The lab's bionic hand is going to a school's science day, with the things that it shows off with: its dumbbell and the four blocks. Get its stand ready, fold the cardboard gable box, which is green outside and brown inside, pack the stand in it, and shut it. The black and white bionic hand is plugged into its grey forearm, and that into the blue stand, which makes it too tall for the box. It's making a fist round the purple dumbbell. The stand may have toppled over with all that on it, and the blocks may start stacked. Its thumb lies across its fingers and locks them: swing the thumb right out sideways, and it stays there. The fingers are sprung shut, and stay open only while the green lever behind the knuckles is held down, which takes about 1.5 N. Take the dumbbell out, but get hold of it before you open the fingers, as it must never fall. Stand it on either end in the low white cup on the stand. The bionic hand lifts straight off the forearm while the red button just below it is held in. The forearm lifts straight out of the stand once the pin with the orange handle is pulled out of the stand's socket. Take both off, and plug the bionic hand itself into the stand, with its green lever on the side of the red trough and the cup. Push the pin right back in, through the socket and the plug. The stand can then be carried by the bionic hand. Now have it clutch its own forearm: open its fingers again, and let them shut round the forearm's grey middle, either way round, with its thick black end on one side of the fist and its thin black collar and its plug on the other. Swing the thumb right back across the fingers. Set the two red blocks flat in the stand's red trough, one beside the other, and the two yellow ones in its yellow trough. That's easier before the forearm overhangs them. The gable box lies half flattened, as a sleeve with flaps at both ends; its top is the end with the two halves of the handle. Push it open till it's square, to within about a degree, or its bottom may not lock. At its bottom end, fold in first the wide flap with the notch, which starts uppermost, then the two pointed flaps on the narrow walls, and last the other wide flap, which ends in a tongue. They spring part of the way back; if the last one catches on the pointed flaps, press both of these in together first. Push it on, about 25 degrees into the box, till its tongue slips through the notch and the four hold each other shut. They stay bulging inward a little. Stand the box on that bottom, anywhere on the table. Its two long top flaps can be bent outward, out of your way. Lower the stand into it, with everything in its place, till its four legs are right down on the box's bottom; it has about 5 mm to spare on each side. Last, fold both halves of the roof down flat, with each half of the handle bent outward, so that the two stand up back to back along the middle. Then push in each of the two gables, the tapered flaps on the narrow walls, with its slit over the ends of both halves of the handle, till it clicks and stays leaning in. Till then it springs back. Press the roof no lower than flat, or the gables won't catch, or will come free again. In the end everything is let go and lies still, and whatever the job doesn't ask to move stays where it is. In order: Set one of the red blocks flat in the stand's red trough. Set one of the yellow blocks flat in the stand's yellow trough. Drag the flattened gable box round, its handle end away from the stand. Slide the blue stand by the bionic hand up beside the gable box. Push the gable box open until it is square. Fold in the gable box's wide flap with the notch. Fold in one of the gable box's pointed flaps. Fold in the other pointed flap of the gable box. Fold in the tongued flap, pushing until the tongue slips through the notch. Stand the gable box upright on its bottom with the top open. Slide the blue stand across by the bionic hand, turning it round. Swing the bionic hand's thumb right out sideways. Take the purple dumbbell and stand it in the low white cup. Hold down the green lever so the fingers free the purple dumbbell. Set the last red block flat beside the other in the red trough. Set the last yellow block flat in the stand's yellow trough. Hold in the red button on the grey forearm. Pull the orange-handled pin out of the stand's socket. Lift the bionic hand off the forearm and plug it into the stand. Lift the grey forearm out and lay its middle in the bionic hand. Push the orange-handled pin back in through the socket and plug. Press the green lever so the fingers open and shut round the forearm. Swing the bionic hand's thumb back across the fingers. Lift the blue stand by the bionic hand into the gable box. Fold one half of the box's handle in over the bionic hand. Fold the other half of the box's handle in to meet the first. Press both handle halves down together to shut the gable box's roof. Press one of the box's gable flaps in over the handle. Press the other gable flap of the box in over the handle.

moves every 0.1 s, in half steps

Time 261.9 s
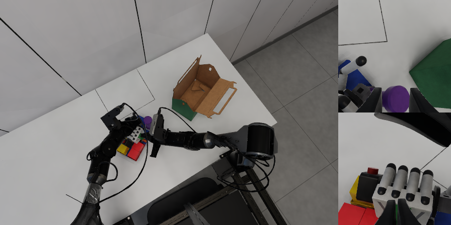C572 R470718295412544518520499598000 L462707312527566570580444523022

L501512526495538532494
L501514526496538530495
L501516526496540530500
L499518525496540530500
L500518523494538529500
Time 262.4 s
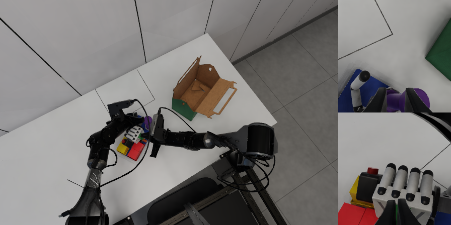C572 R470718295412544518520499598000 L463711318530575559594465497015

L500520523494538529495
L502522524495538527495
L502524524495540527500
L502524524495540527500
L500522523495536527500
